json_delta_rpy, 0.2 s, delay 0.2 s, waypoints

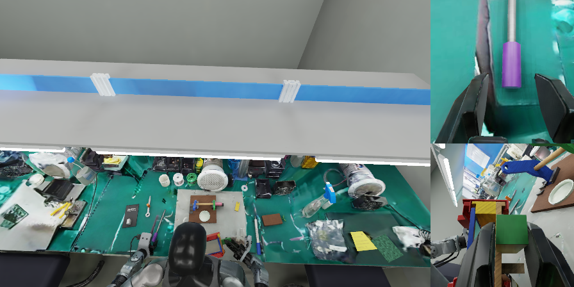R 144 -131 123, 56 83 4, 48 -28 -83, 21. L 132 264 24, 68 -9 -73, -11 -99 2, 41. Camera -48 -66 1090, 64 3 -76, 7 -100 2

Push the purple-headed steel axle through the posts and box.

{"right": {"position": {"x": 0.5, "y": 0.5, "z": 0.0}, "rotation": {"roll": 0.0, "pitch": -0.1, "yaw": 0.1}, "grip": 0.00}, "left": {"position": {"x": 4.8, "y": -0.4, "z": -4.0}, "rotation": {"roll": 0.2, "pitch": -0.1, "yaw": 0.3}, "grip": 0.52}}
